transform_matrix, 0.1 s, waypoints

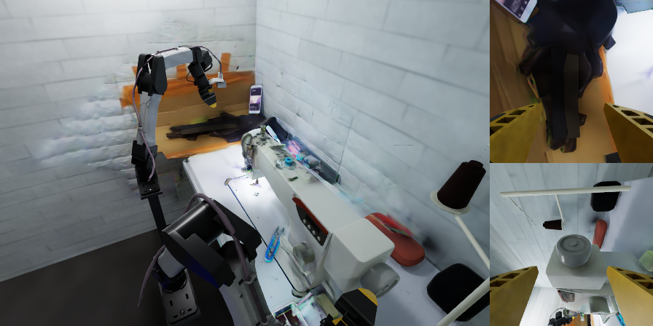R 312 -540 169, 98 21 4, 4 2 -100, 93. L 376 468 184, 36 -10 -93, -21 -98 2, 84. Camera 19 -639 680, 35 72 -60, 90 -43 0
right matrix: 0.215 0.035 0.976 0.312 -0.976 0.022 0.214 -0.540 -0.014 -0.999 0.039 0.169; gripper: 0.093
left matrix: 0.909 -0.210 0.361 0.376 -0.185 -0.977 -0.101 0.468 0.374 0.025 -0.927 0.184; gripper: 0.084

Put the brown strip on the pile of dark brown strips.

right matrix: 0.205 0.031 0.978 0.312 -0.979 0.016 0.205 -0.539 -0.010 -0.999 0.033 0.169; gripper: 0.094
left matrix: 0.887 -0.232 0.400 0.370 -0.205 -0.973 -0.109 0.464 0.414 0.014 -0.910 0.200; gripper: 0.085
